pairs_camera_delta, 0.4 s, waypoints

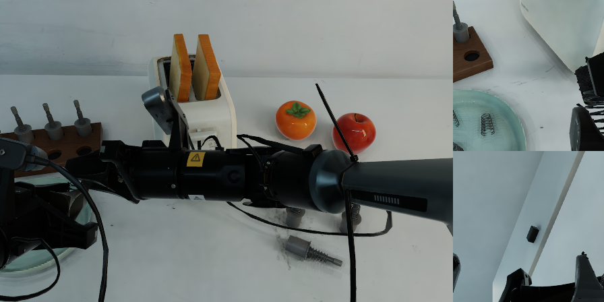R -171 25 456, -98 0 21, 19 39 90, 29. L -183 53 445, 23 -20 95, 96 20 -19, 18. Camera 507, 2 -73 -68

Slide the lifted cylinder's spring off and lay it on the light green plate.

R: position x=+14 y=+0 z=-1 rotation rx=-0.1 ry=+0.0 rz=+0.0 grip=+1 | L: position x=-32 y=+0 z=+13 rotation rx=-2.6 ry=-4.7 rz=-3.5 grip=-14
